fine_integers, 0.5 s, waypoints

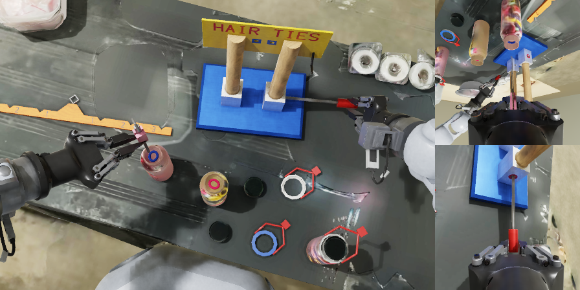R 556 -207 62, 46 38 -81, 83 14 53, 18. L 326 152 287, 59 -61 -53, 71 70 -1, 11. Camera 165 -23 1134, 21 6 -98, 26 -97 0
55647,-20732,6216,17561,22629,9175,1788,32565,15175,28691,8323,19981,-4745,1093

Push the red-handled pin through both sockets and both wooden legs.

55338,-19057,6225,17546,22676,9208,0,32580,15169,28690,8321,19980,-4742,0
